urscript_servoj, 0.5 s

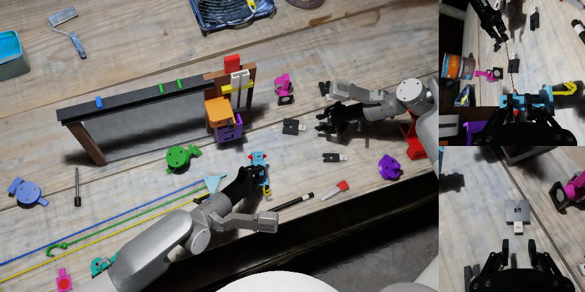R joints 44 61 -48 -57 29 5 70, 498 -386 64, 32 61 -73, 88 -47 0, 27. L joints -44 25 77 -104 18 18 -19, 401 -161 115, 42 -82 -39, -53 12 -84, 16. Camera 119 34 1067, 37 -12 -92, -31 -95 0
servoj([0.7762, 1.0671, -0.8454, -1.0017, 0.5017, 0.0928, 1.2153]) # right
rq_move(155) # right
servoj([-0.7765, 0.4441, 1.3495, -1.8095, 0.3073, 0.3149, -0.3402]) # left
rq_move(197) # left

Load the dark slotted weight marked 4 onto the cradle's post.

servoj([0.7893, 0.9859, -0.8664, -0.9114, 0.4740, 0.0418, 1.2116]) # right
rq_move(157) # right
servoj([-0.7776, 0.4447, 1.3479, -1.8083, 0.3069, 0.3146, -0.3413]) # left
rq_move(255) # left
